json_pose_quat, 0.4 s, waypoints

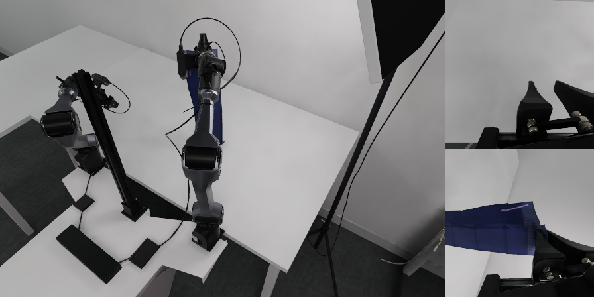R 328 -41 468, 67 67 -32, 25 21 95, 12. L 203 359 160, 63 0 -77, 1 -100 1, 41. Camera -423 -622 1002, 58 37 -73, 55 -83 1
{"right": {"position": [0.328, -0.041, 0.468], "rotation": [0.214, 0.319, 0.748, 0.541], "gripper": 0.012}, "left": {"position": [0.203, 0.359, 0.160], "rotation": [0.003, 0.942, 0.007, 0.336], "gripper": 0.041}}

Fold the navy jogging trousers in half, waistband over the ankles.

{"right": {"position": [0.286, -0.066, 0.427], "rotation": [0.182, 0.345, 0.780, 0.490], "gripper": 0.000}}
